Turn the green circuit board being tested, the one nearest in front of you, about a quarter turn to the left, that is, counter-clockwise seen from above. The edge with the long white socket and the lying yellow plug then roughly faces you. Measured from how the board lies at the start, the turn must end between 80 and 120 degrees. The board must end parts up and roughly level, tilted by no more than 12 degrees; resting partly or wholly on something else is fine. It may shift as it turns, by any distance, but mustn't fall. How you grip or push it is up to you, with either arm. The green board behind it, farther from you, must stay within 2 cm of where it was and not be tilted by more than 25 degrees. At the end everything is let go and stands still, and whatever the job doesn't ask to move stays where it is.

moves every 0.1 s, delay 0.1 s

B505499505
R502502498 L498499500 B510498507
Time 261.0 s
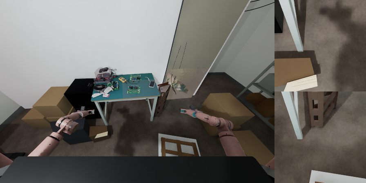C543 R611681383501566575600500499082e612627255 L389683383500568573600499501081e383626256 E500543

R502502498 L498499500 B514498509
R501501499 B517497511
B518497511
B519496511
B519496511
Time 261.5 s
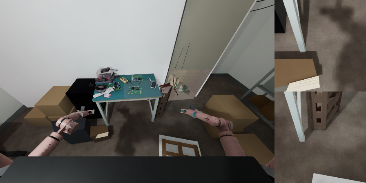C543 R611681383501566575600500499082e612627255 L389683383500568573600499501081e383626256 E500543

B519496511
B519496511
B518496511
B518496511
B518496511
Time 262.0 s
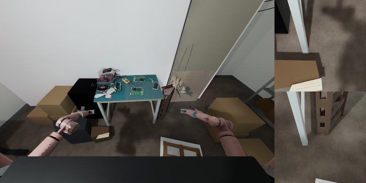C543 R611681383501566575600500499082e612627255 L389683383500568573600499501081e383626256 E500543

B519496511
B519497512
B519497512
B519496511
B518496511
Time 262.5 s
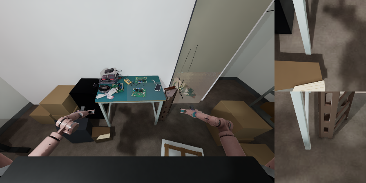C543 R611681383501566575600500499082e612627255 L389683383500568573600499501081e383626256 E500543

B518496511
B518496512
B518496512
B519496511
B519496511
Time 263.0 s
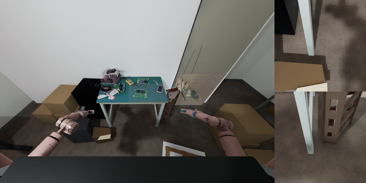C543 R611681383501566575600500499082e612627255 L389683383500568573600499501081e383626256 E500543

B519496511
B518496511
B518496512
B518496511
B518496511
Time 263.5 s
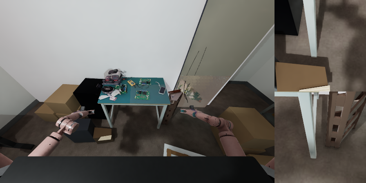C543 R611681383501566575600500499082e612627255 L389683383500568573600499501081e383626256 E500543

B519496511
B519496511
B519497512
B518497512
B518497511
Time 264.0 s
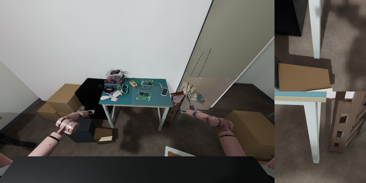C543 R611681383501566575600500499082e612627255 L389683383500568573600499501081e383626256 E500543

B518497511
B519497511
B519497511
B519497511
B519497511
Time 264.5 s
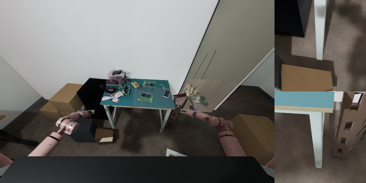C543 R611681383501566575600500499082e612627255 L389683383500568573600499501081e383626256 E500543

B518497512
B518498512
B518498512
B519498511
B519498511
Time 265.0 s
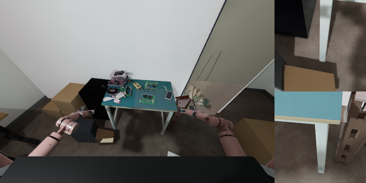C543 R611681383501566575600500499082e612627255 L389683383500568573600499501081e383626256 E500543

B519498511
B519499511
B519499511
B519498511
B518496511
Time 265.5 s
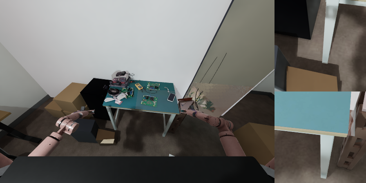C543 R611681383501566575600500499082e612627255 L389683383500568573600499501081e383626256 E500543

B518495511
B518494512
B518494512
B517493511
B517492511
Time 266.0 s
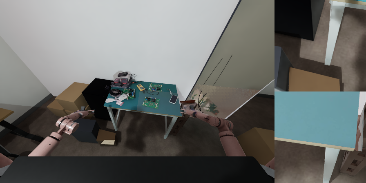C543 R611681383501566575600500499082e612627255 L389683383500568573600499501081e383626256 E500543

B517492511
B517492511
B517492511
B517492511
B517492511
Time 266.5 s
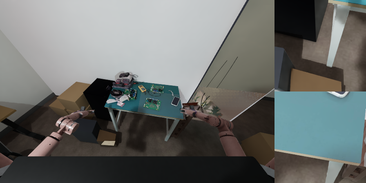C543 R611681383501566575600500499082e612627255 L389683383500568573600499501081e383626256 E500543

B517492512
B517492512
B517491512
B517491512
B517491511
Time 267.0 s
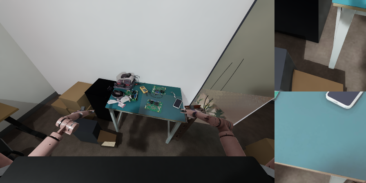C543 R611681383501566575600500499082e612627255 L389683383500568573600499501081e383626256 E500543

B517492511
B517492511
B517492511
B517492511
B517492511
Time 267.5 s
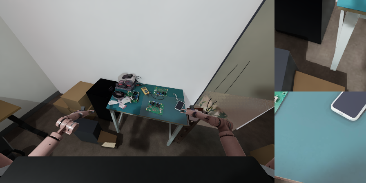C543 R611681383501566575600500499082e612627255 L389683383500568573600499501081e383626256 E500543

B517492511
B517492511
B517491512
B517491512
B517491512
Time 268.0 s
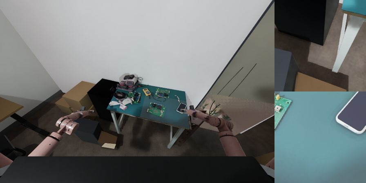C543 R611681383501566575600500499082e612627255 L389683383500568573600499501081e383626256 E500543

B517492511
B516492511
B516492511
B516492511
B517492511
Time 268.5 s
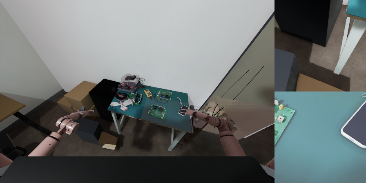C543 R611681383501566575600500499082e612627255 L389683383500568573600499501081e383626256 E500543

B517492511
B517492511
B517492512
B517492512
B517492512
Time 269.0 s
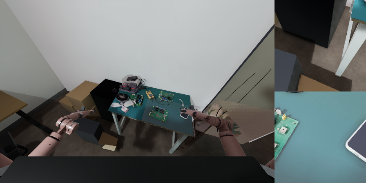C543 R611681383501566575600500499082e612627255 L389683383500568573600499501081e383626256 E500543

B517492511
B517493511
B518493511
B518493511
B518493511
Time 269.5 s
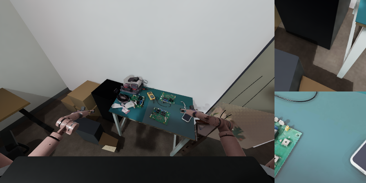C543 R611681383501566575600500499082e612627255 L389683383500568573600499501081e383626256 E500543

B518494511
B518494512
B518494512
B517493512
B517492511
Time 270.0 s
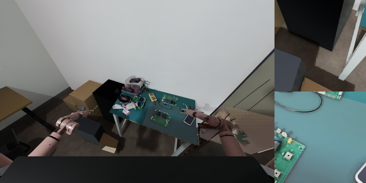C543 R611681383501566575600500499082e612627255 L389683383500568573600499501081e383626256 E500543

B516491511
B516490511
B515490511
B515489511
B515488511
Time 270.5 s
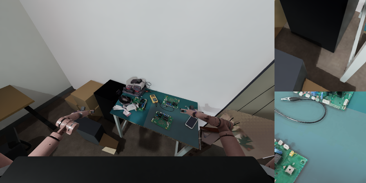C543 R611681383501566575600500499082e612627255 L389683383500568573600499501081e383626256 E500543

B515488512
B515488511
B515488511
B514488511
B514488511
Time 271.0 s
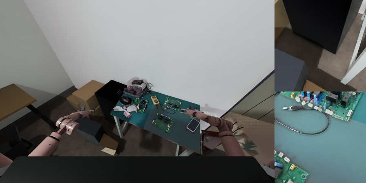C543 R611681383501566575600500499082e612627255 L389683383500568573600499501081e383626256 E500543

B514488512
B514488512
B514487512
B514487511
B515487511
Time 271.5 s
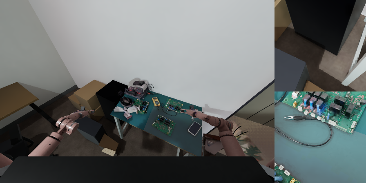C543 R611681383501566575600500499082e612627255 L389683383500568573600499501081e383626256 E500543

B515488511
B515488511
B514488511
B514488511
B514488511
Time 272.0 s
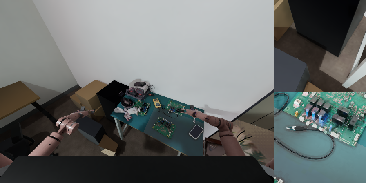C543 R611681383501566575600500499082e612627255 L389683383500568573600499501081e383626256 E500543

B514488512
B514488512
B514488511
B515488511
B515487511
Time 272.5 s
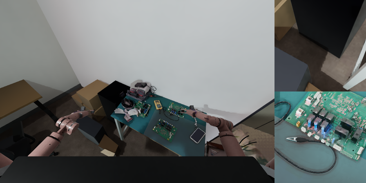C543 R611681383501566575600500499082e612627255 L389683383500568573600499501081e383626256 E500543

B515487512
B514487512
B514488512
B514488511
B514488511
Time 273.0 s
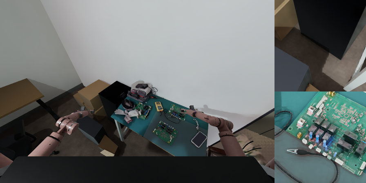C543 R611681383501566575600500499082e612627255 L389683383500568573600499501081e383626256 E500543

B514488511
B515488511
B515488511
B515488511
B515488511
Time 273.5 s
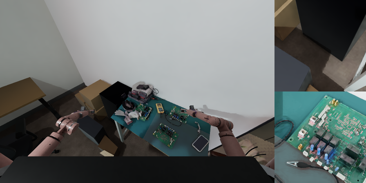C543 R611681383501566575600500499082e612627255 L389683383500568573600499501081e383626256 E500543

B515489512
B515489512
B515489511
B515489511
B515489511
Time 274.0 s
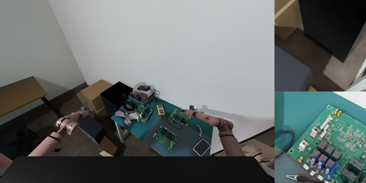C543 R611681383501566575600500499082e612627255 L389683383500568573600499501081e383626256 E500543

B516490511
B516490512
B516490511
B512493508
B508496505
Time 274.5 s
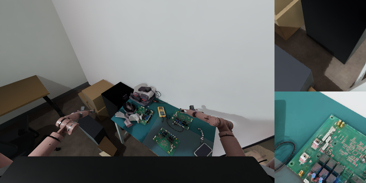C543 R611681383501566575600500499082e612627255 L389683383500568573600499501081e383626256 E500543

hold
hold
hold
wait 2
R497502495499502501500
R494504490497504501500
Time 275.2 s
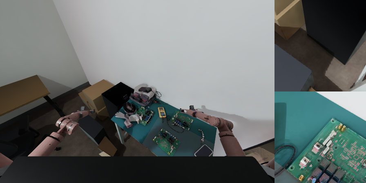C543 R611682383501567575600501498082e610627255 L389683383500568573600499501081e383626256 E500543

R487507482495507502500
R481510474493510503500
R475513467490513505500
R472516462489515505500
R469520459488516505500
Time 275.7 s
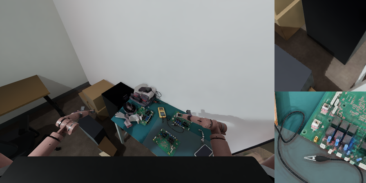C543 R602688368510577563598504480082e590626251 L389683383500568573600499501081e383626256 E500543

R467522457487517506500
R466525457487517507500
R467528457487517506500e469484499
R470529461488516506500e483490502
R474529466489514505500
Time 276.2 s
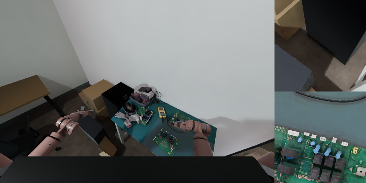C543 R586702345517591537585506447082e565618250 L389683383500568573600499501081e383626256 E500543

R479527472490513504500
R482525478491511504500e503502511
R488518486494507503500e514508507
R495511493497503501500
R498506497
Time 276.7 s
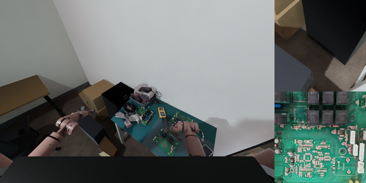C543 R576715332516597519572501431082e562616254 L389683383500568573600499501081e383626256 E500543

R499501499e505502501
hold
hold
hold
hold
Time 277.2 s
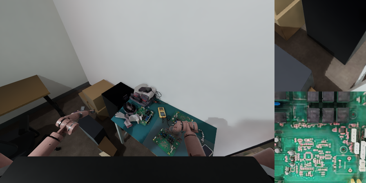C543 R576715332516597518572501430082e564617255 L389683383500568573600499501081e383626256 E500543

R503508499500501500484
R505517498500501500484
R505527498500500499489e521511505
R506535498e525512509
R505532498
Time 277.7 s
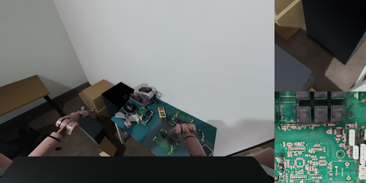C543 R577725331517597517571500429066e568619256 L389683383500568573600499501081e383626256 E500543

R501526499
R501520500
R501516500
R500512500
R501508500
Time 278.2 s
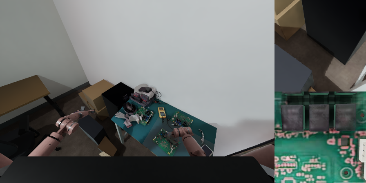C543 R577736330517597517571500430066e573621261 L389683383500568573600499501081e383626256 E500543

R501505500
R500503500
R500501500500500500467
R500500500500500500467e505502501
R500500500500500500478e505502501
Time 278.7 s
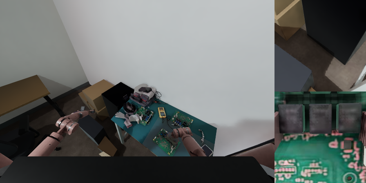C543 R577739331517597518571500430054e574621263 L389683383500568573600499501081e383626256 E500543

R501500501500501500481
R501500500500500500481
R501500500500500500481
R500495499
R500490501
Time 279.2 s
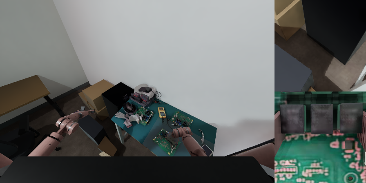C543 R578739331517597517571500430053e575621263 L389683383500568573600499501081e383626256 E500543

R501488501
R499486500
R499492500
hold
hold
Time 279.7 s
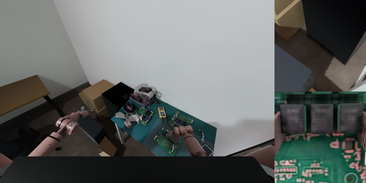C543 R579734331518597518571500429053e574621260 L389683383500568573600499501081e383626256 E500543

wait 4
R500500501500497500490
R500500502500494500490
R501500504500489500490
R500500505500485500490
R500500506500480500490
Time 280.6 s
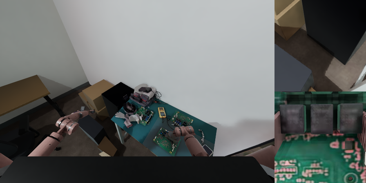C543 R577733332514597520580500440053e577623259 L389683383500568573600499501081e383626256 E500543

R499500507500476500490
R499500508500474500490
R498500508500471500490
R497500508500469499490
R496500507500468499490
